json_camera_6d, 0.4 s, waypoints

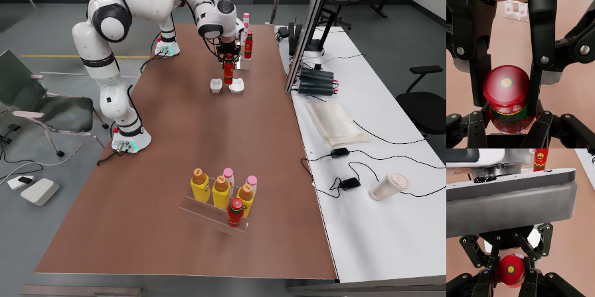R 34 -541 1142, 7 8 99, 99 12 -8, 36. L 34 -492 1194, 0 99 15, -100 0 0, 58. Camera 930, 0 -59 -80
{"right": {"position": [0.034, -0.541, 1.142], "rotation": [0.121, -0.990, 0.074, 0.990, 0.115, -0.084], "gripper": 0.036}, "left": {"position": [0.034, -0.492, 1.194], "rotation": [0.002, 0.153, -0.988, -1.000, -0.003, -0.003], "gripper": 0.058}}

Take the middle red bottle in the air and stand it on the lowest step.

{"right": {"position": [0.033, -0.543, 1.142], "rotation": [0.122, -0.990, 0.074, 0.990, 0.115, -0.084], "gripper": 0.062}, "left": {"position": [0.035, -0.493, 1.195], "rotation": [0.004, 0.154, -0.988, -1.000, -0.001, -0.005], "gripper": 0.040}}
